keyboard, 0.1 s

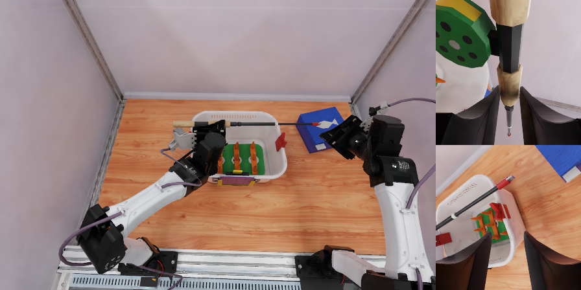R 336 665 414, -11 56 82, 77 57 -29, 39. L -1 683 477, 1 27 96, 7 -96 27, 23. Camera 970, -1 86 51, 100 1 0

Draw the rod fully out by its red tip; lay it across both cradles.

R> d5 f3 s5 q1 l3 L> d1 f8 x23
